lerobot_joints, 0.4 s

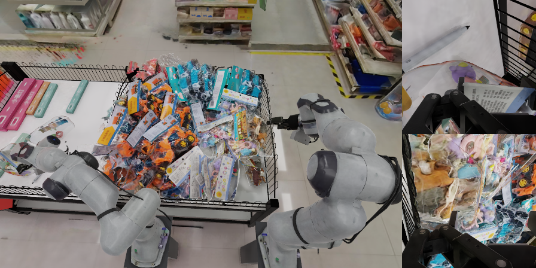R joints -2 1 -10 -137 61 130 -59, 532 -294 350, 30 61 -73, -12 79 61, 88. L joints 58 76 10 -55 67 147 -50, 301 1120 104, -30 72 -62, -66 31 68, 72. Camera -129 46 1343, 51 3 -86, 5 -100 -1
{"right_j1.pos": -1.9, "right_j2.pos": 0.6, "right_j3.pos": -10.2, "right_j4.pos": -136.7, "right_j5.pos": 61.3, "right_j6.pos": 130.4, "right_j7.pos": -58.7, "right_grip.pos": 100, "left_j1.pos": 58.0, "left_j2.pos": 76.4, "left_j3.pos": 10.5, "left_j4.pos": -55.3, "left_j5.pos": 67.3, "left_j6.pos": 146.8, "left_j7.pos": -49.8, "left_grip.pos": 81}

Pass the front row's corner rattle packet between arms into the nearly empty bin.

{"right_j1.pos": -1.9, "right_j2.pos": 0.6, "right_j3.pos": -10.2, "right_j4.pos": -136.7, "right_j5.pos": 61.3, "right_j6.pos": 130.5, "right_j7.pos": -58.7, "right_grip.pos": 99, "left_j1.pos": 58.0, "left_j2.pos": 76.3, "left_j3.pos": 10.1, "left_j4.pos": -55.5, "left_j5.pos": 66.7, "left_j6.pos": 146.4, "left_j7.pos": -48.4, "left_grip.pos": 100}
